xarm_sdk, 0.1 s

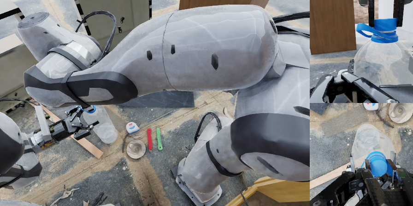R 377 61 329, 1 -1 -100, -100 2 -1, 30. L 379 61 262, 3 -100 2, -100 -3 0, 83. Camera -39 11 858, 47 -28 -84, -51 -86 0
right.set_servo_cartesian([377.3, 60.9, 328.6, -179.7, -0.4, -91.1])
right.set_gripper_position(290)
left.set_servo_cartesian([379.0, 60.6, 261.8, -4.3, -88.6, 96.0])
left.set_gripper_position(802)

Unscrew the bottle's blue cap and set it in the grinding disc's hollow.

right.set_servo_cartesian([376.2, 61.8, 329.3, -179.9, -0.2, -77.8])
right.set_gripper_position(0)
left.set_servo_cartesian([378.8, 60.4, 261.7, -3.3, -88.6, 95.0])
left.set_gripper_position(415)
